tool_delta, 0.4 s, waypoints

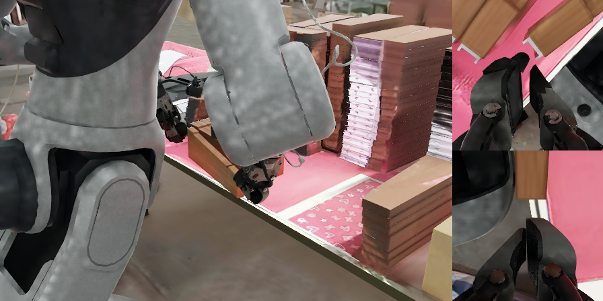R 43 456 848, -22 90 37, 87 0 50, 0. L -121 433 1105, 43 90 -6, -13 0 -99, 0. Camera 478, 0 39 92, 100 0 0

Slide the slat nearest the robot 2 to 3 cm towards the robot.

R500501506500498500500 L498501506500499500500
